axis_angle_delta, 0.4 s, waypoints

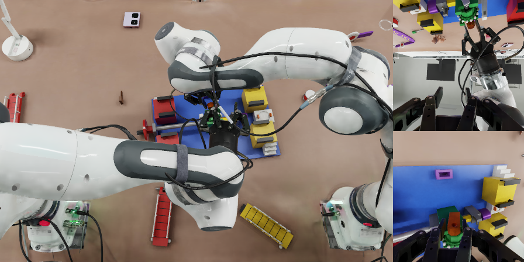R 358 -28 117, -20 -39 -90, 14 -92 37, 35. L 252 -62 322, 97 -11 -23, 11 99 -2, 47. Camera -94 15 1027, 35 1 -94, 1 -100 -1

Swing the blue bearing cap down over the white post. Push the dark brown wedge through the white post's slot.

right position: 1.4 0.5 5.5; rotation: 0.20 0.25 0.95 2.0
left position: 1.7 3.9 -2.2; rotation: -0.49 0.53 0.69 17.0; gripper: 4.6
